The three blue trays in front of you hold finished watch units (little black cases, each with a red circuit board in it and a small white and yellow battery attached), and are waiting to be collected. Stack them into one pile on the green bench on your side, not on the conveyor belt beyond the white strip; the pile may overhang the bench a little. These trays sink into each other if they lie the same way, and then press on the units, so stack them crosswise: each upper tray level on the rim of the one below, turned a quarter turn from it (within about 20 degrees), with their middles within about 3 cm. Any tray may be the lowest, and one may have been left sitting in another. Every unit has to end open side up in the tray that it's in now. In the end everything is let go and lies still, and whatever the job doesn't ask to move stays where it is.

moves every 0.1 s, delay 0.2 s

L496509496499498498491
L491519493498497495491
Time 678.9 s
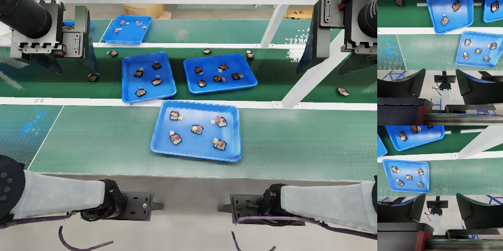C560 R574555318500588548600503494087 L437557323501589546600501497087

L488530491497495492486
L487531492500495489491
L492523496503497489495
L493523504505498489491
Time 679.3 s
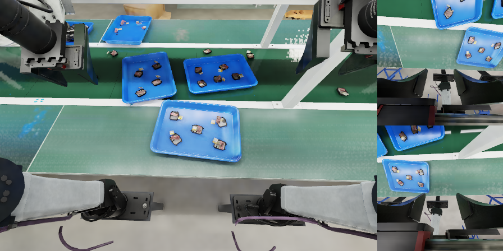C560 R574555318500588548600503494087 L433567321502592539600497503073

L493525511507499488491
L492529513506498487494
L491528520507498487491
L492527529508499487491
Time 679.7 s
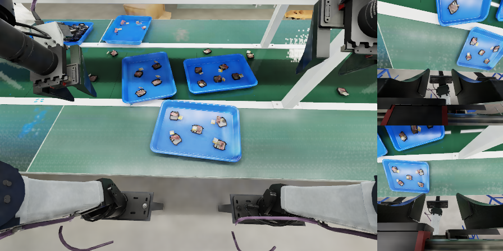C560 R574555318500588548600503494087 L428578320508592537598486511063

L492529533507499486494
L492529536506500486491
L492526538507499487491
L493524539507499488494
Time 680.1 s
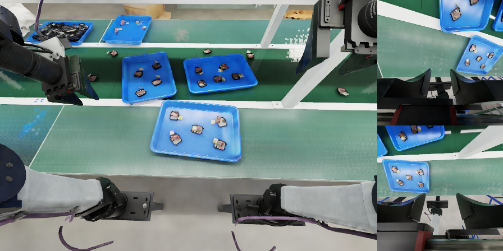C560 R574555318500588548600503494087 L423589327517590541595474516051

L495523540507498488491
L495522541506497487491
L495520542506497487494
L494515545507496488500
